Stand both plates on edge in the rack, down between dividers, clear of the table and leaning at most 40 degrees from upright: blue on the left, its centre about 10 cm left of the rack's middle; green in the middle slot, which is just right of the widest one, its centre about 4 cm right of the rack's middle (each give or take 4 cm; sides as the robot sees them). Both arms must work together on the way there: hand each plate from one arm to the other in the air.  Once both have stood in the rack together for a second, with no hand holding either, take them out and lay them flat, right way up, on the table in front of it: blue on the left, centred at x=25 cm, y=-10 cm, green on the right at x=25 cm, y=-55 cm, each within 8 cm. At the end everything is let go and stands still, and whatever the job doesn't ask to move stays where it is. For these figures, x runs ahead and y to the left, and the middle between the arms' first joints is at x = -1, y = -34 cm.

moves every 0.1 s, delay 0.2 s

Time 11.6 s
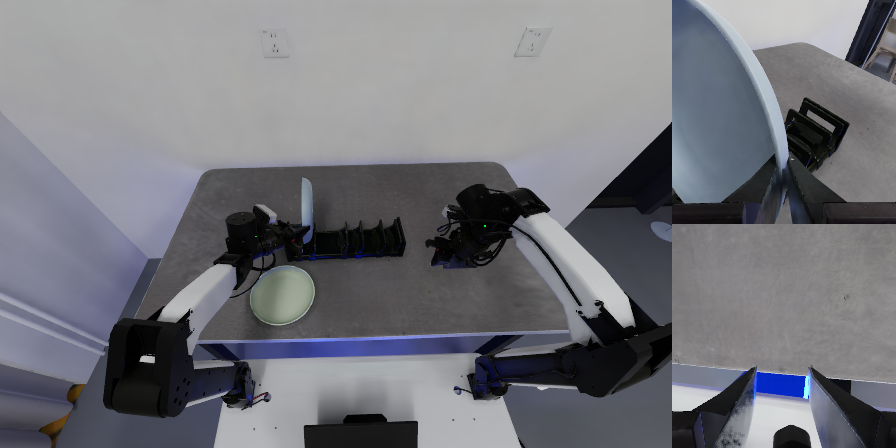C550 R560647339470595511595530496030 L475644369574525562567476429004

L497520501504500501496
L496521501503500501496
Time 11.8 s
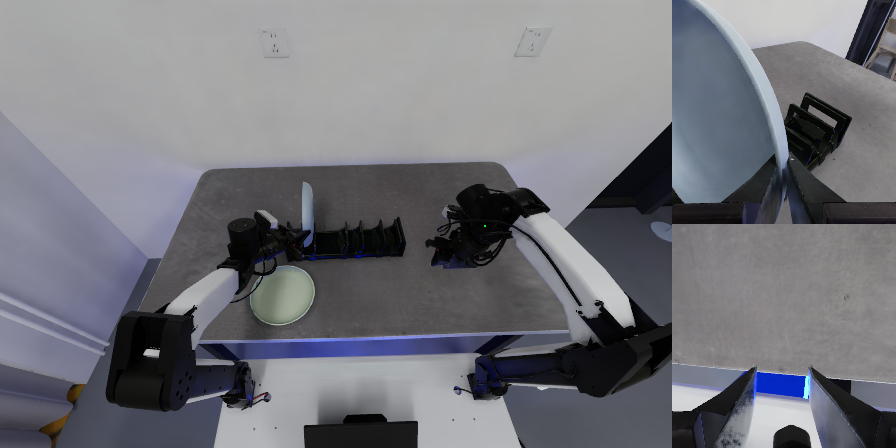C550 R560647339470595511595530496030 L475649369575524562566478428004

L495521501
L497521501
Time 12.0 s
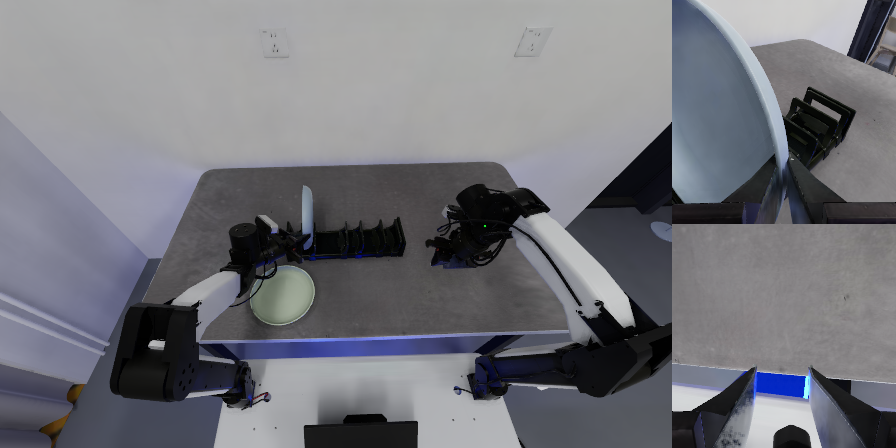C550 R560647339470595511595530496030 L475653369575524562566478428004

L498521500
L501519500502500503496
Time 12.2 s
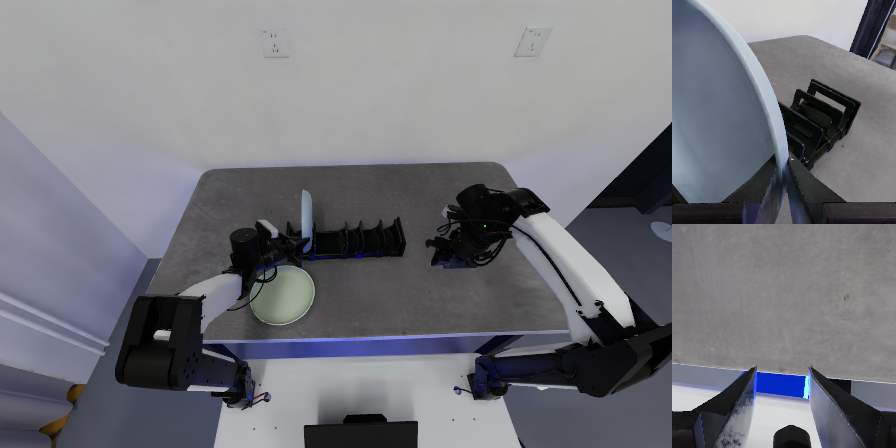C550 R560647339470595511595530496030 L474658369575524562566478428004

L502516501502500505496
L502512502502500505496
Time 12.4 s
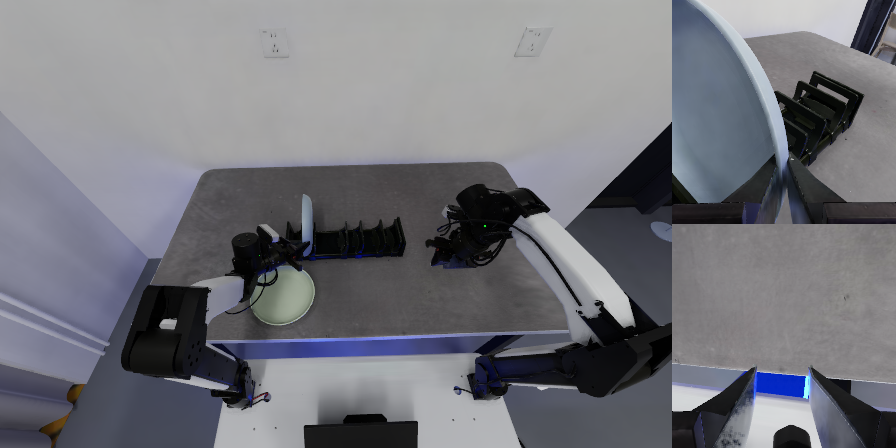C550 R560647339470595511595530496030 L474661369575524562566479428004

L501510501501499505496
L500505501501499503496
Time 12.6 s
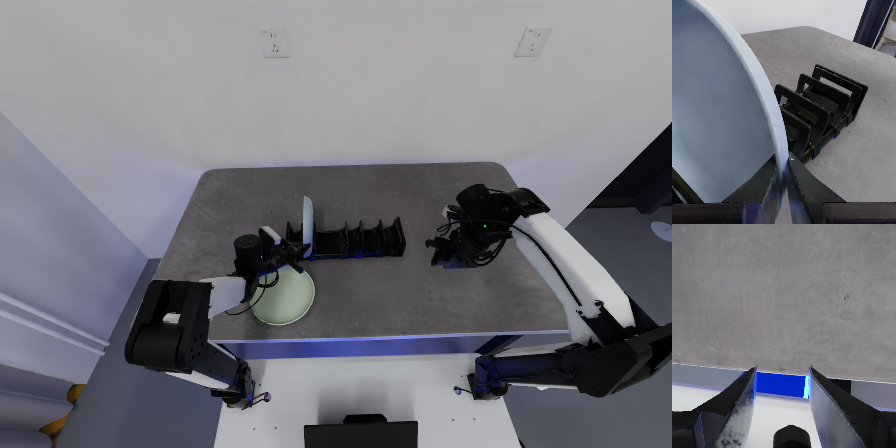C550 R560647339470595511595530496030 L475663369574526562567482428004

L499503501
L499503500
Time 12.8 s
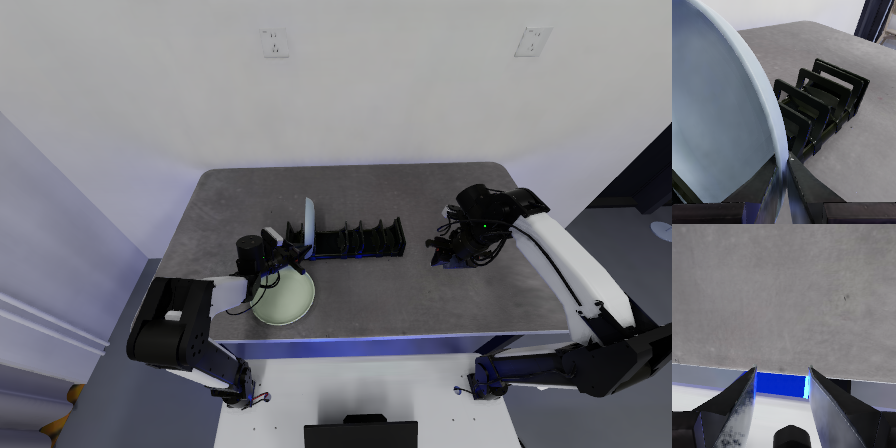C550 R560647339470595511595530496030 L475664369574527562567483428004

L499503500
L499503500
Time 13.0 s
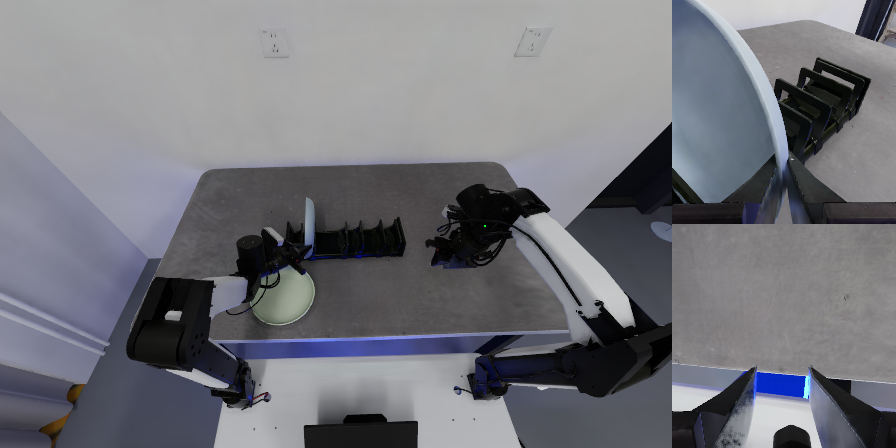C550 R560647339470595511595530496030 L475664369574527562567483428004

hold
hold
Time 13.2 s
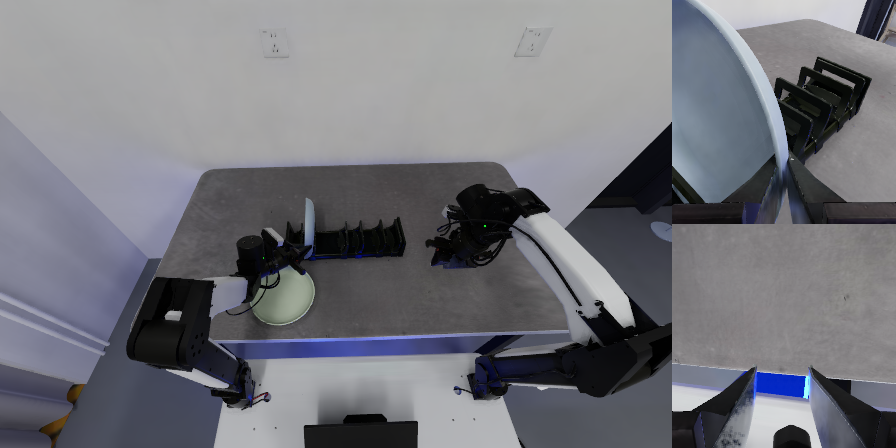C550 R560647339470595511595530496030 L475664369573527562567483428004

hold
hold
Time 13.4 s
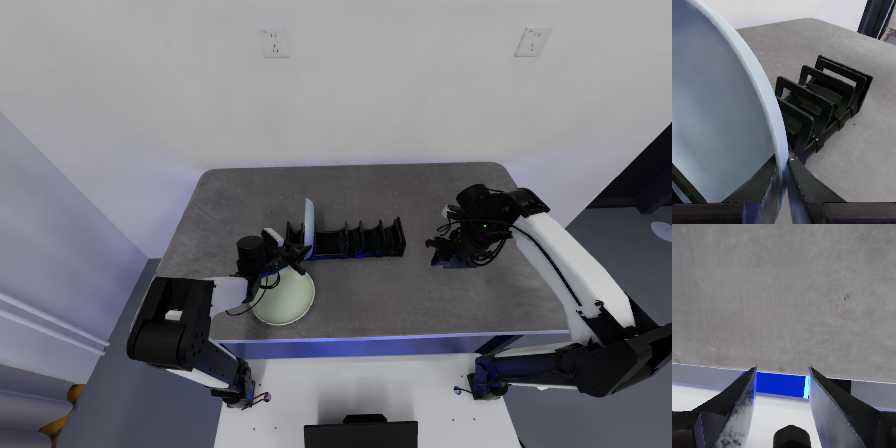C550 R560647339470595511595530496030 L474664369573528562568484428004

hold
L500499500500500500522
L500499500500500500522
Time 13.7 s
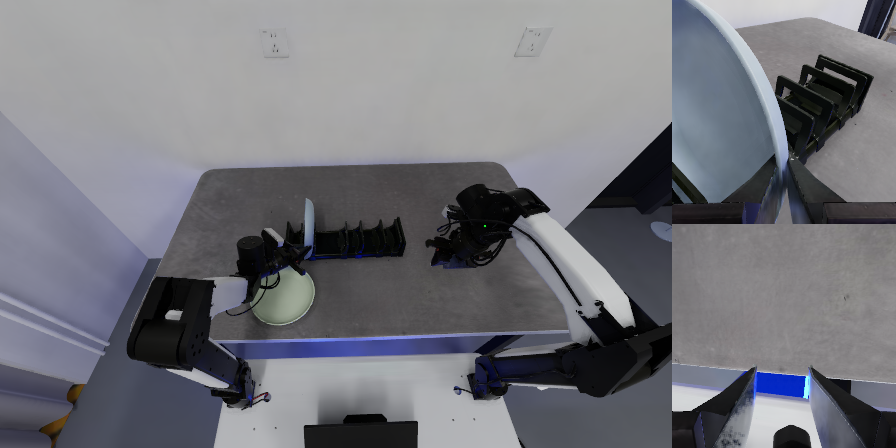C550 R560647339470595511595530496030 L474664369573528562568484428004

L500500500500500500516
hold
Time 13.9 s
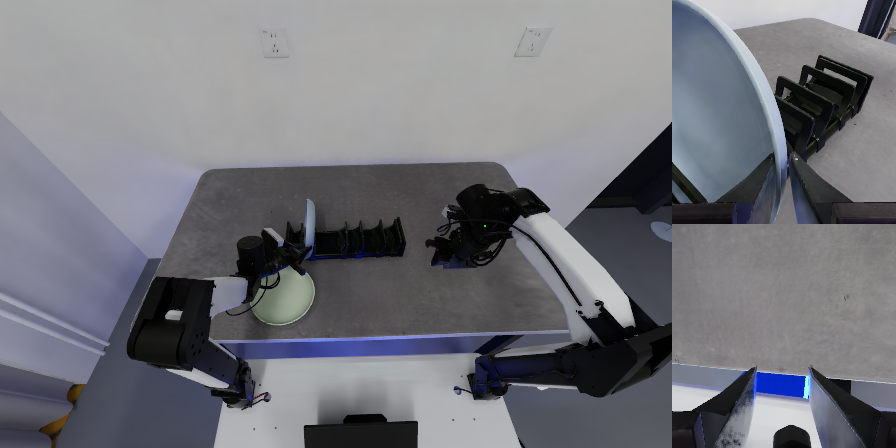C550 R560647339470595511595530496030 L474664369573527563568484428024

hold
hold
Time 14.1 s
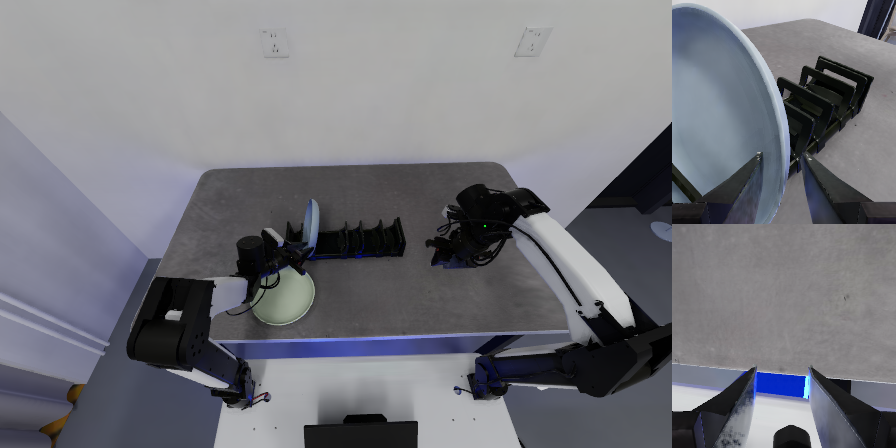C550 R560647339470595511595530496030 L474664369573527563568484428025

hold
L493498493
L485495487
R489499496507501500500 L470498479492499500500
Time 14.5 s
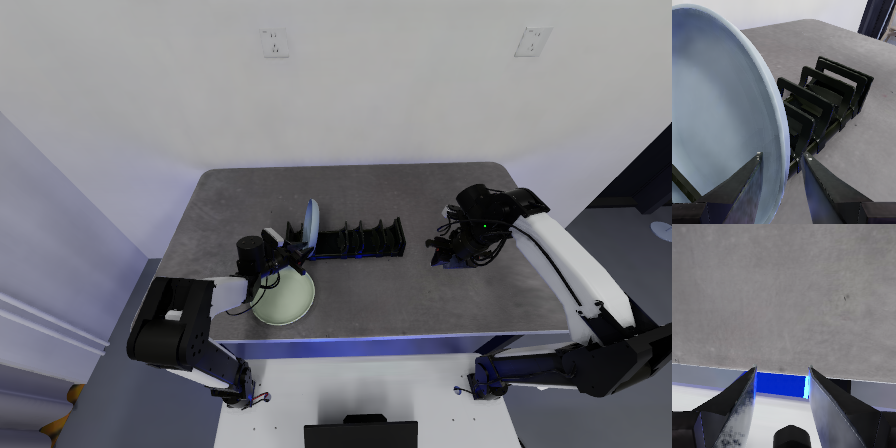C550 R560647339470595511595530496030 L473663368573527563568485428025

R478498491514503501500 L461504473484499501500
R460495486527506502500 L457517472471497501500
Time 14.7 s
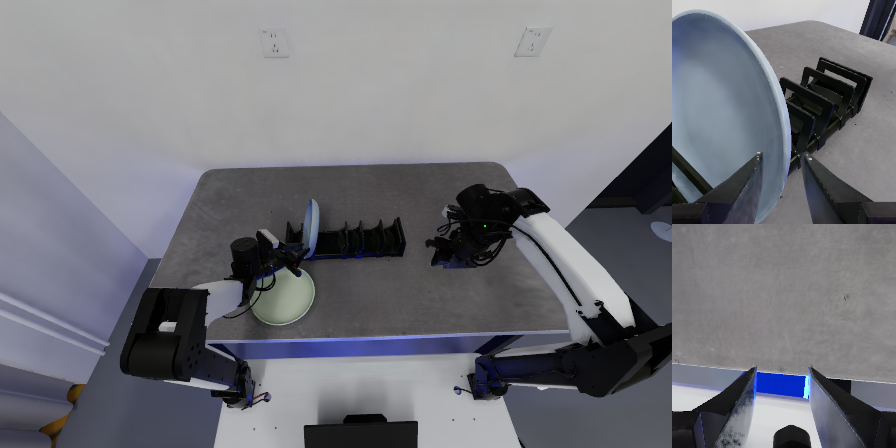C550 R558648337469594515595531499030 L466662364571530563569481431025

R448495484536509503500 L457526474462496501500
R456493490531511505500 L457530474458495501500
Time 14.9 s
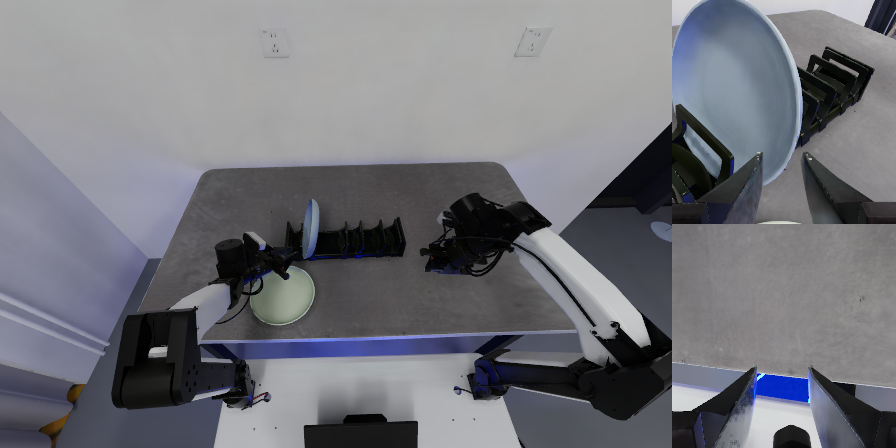C550 R552648333469592525595531504030 L460663361570538561571474435025

R471492499524512505500 L457530472457495500500
R487493504513509503500 L458529471458495500500
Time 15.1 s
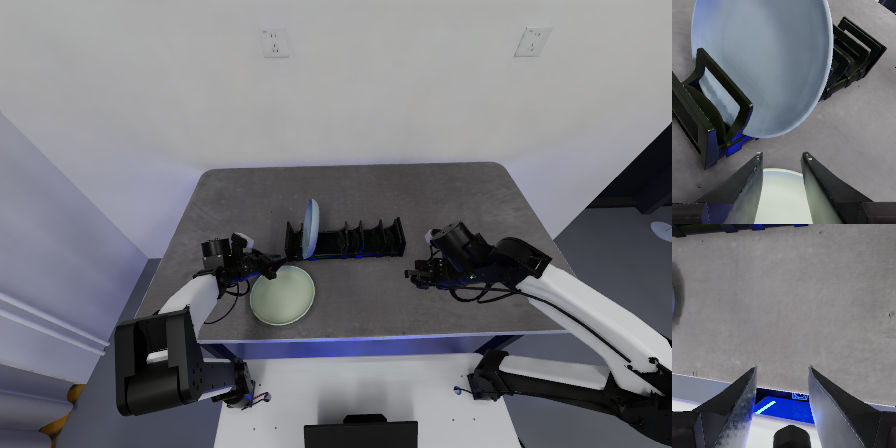C550 R541648328467582547594533509030 L449669357567556549574454451025

R497495505506506502500 L457528471458495501500
R501496505503504502500 L458526471459495501500
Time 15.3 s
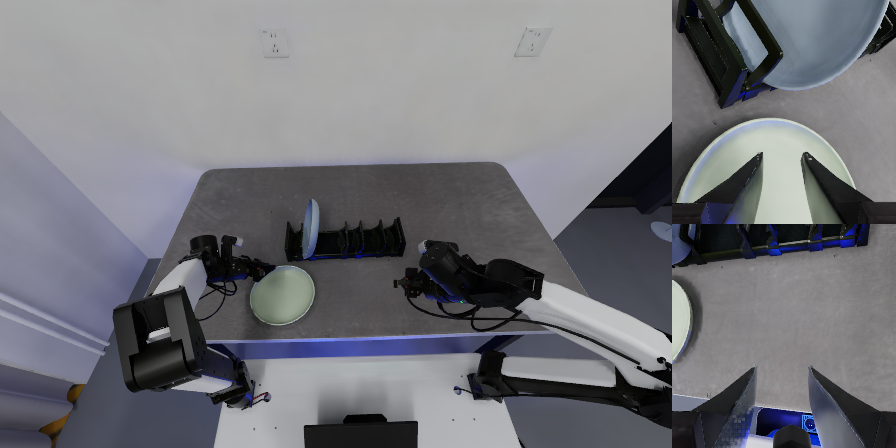C550 R538648328468578553594533508030 L442673354566565539576445464025

R501497504502503501500 L458524472459495501500
R501497503 L468517477468496501500
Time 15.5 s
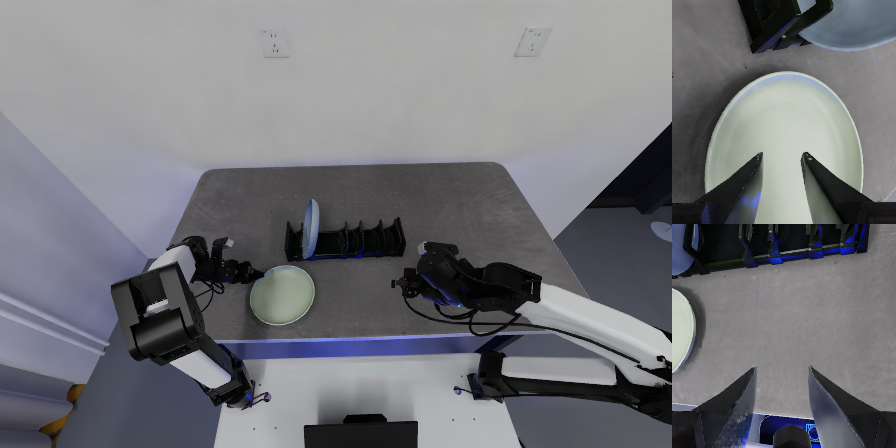C550 R538648328468578554594534506030 L431680349564575520577438487025

R501497503 L479511481477497500500
R500497502 L492503489488498499500
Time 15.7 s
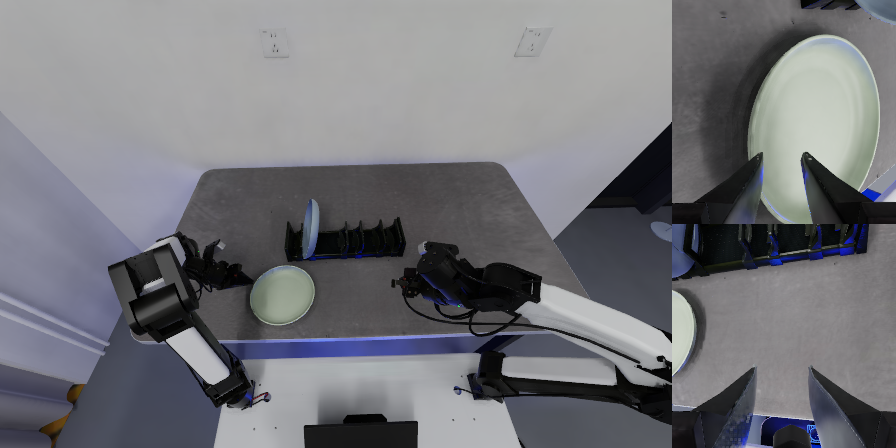C550 R539648329469578555594534505030 L426683347563577509578437498025

R499498501 L499500493494499499500
L502498496497499498500
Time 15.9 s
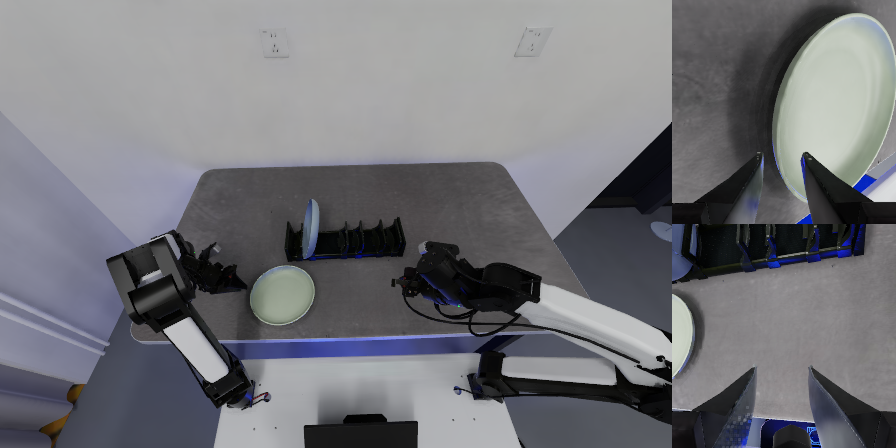C550 R539647329469577556594534505030 L423684345562578504578437504025

L502499497497499498500
L502499497
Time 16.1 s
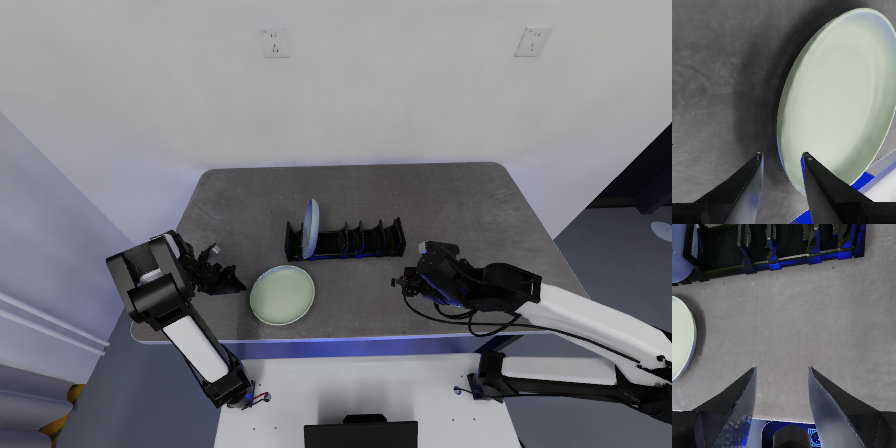C550 R539647329469577556594535505030 L423684345562578503578437504025

L502498497
L501498498
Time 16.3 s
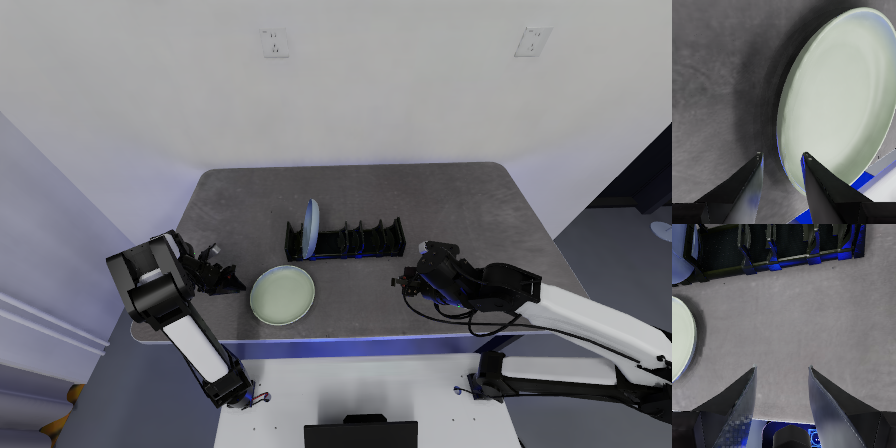C550 R539647329469577556594535504030 L424684344563578503578437505025

hold
hold
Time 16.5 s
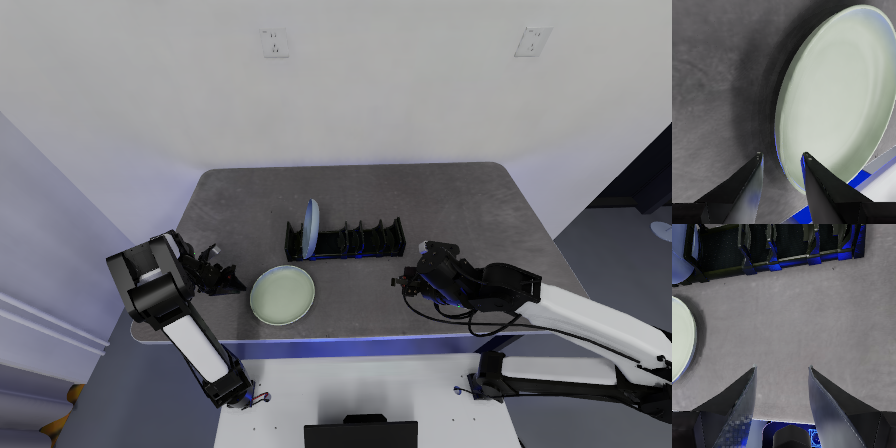C550 R538647329469577556594535505030 L424684344563577502577437506025

hold
hold
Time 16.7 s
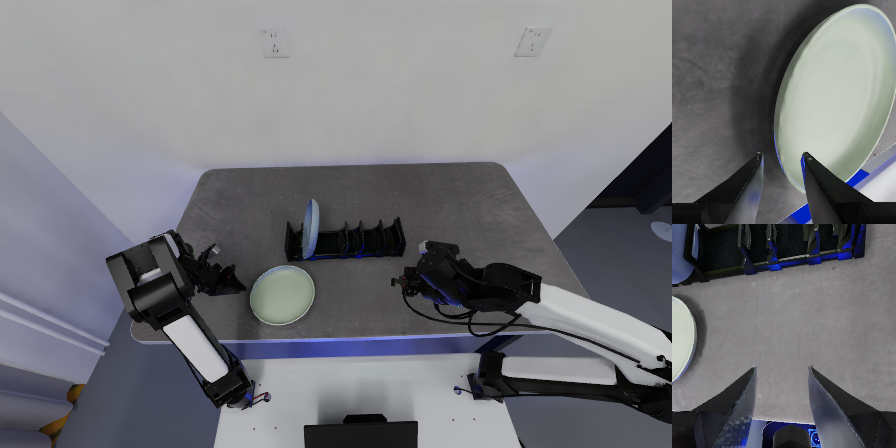C550 R538647329469577556594535505030 L424684344563577502577437506025

L504505500
L506509500
L511518500501501500495
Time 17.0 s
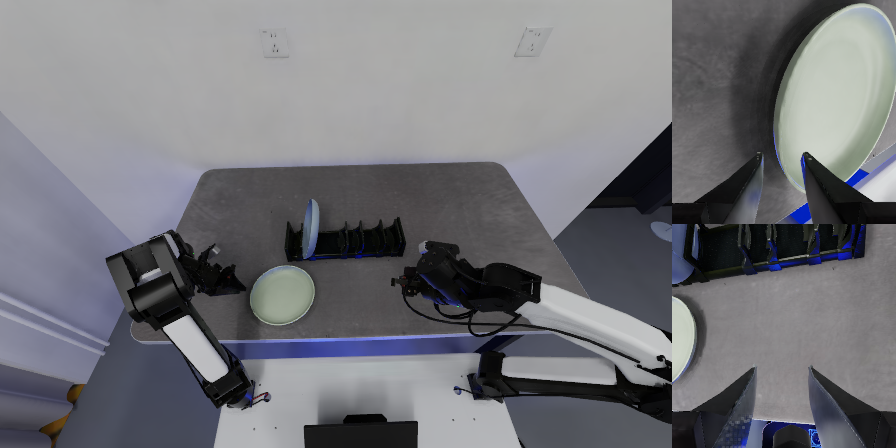C550 R538647329469577556594535505030 L424684344564577502577436507025

L515523500502501500495
L515522501502500500493
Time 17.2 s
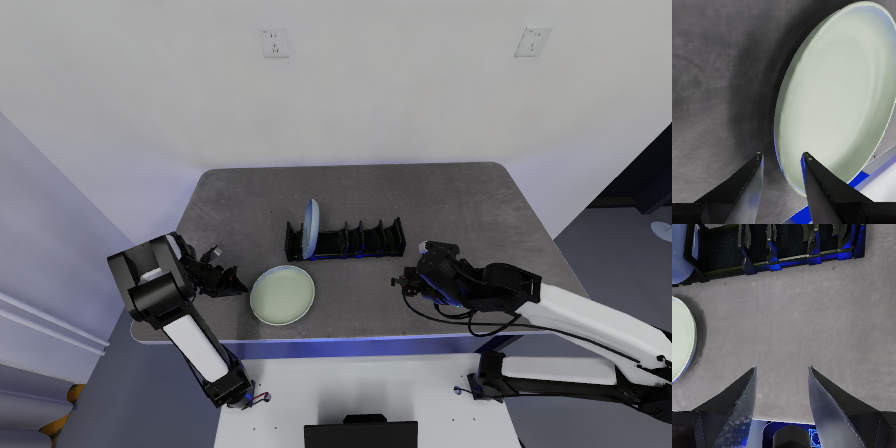C550 R538647329469577556594535505030 L426687343564577502577436507023

L513518503502500500495
L508512503501500501495
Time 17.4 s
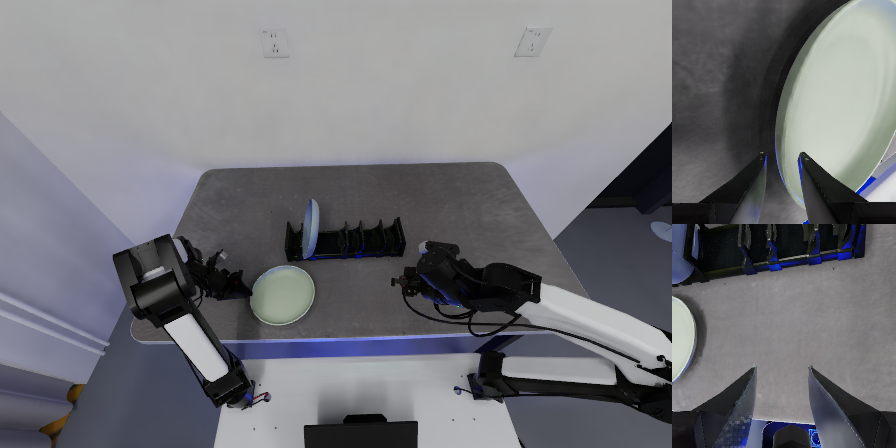C550 R538647329469577556594535505030 L429691343564577501576436506019

L505508502
L502504501501500500484
